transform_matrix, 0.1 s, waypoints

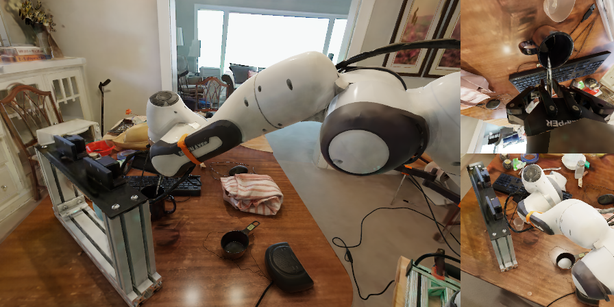R 839 78 131, 38 -22 -90, 79 58 19, 24. Camera 240 495 572, 54 -72 -44, -77 -63 8
matrix: -0.478 0.790 0.383 0.839 0.782 0.581 -0.225 0.078 -0.401 0.192 -0.896 0.131; gripper: 0.024

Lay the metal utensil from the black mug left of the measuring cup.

matrix: -0.476 0.789 0.387 0.841 0.793 0.576 -0.199 0.079 -0.380 0.213 -0.900 0.129; gripper: 0.000
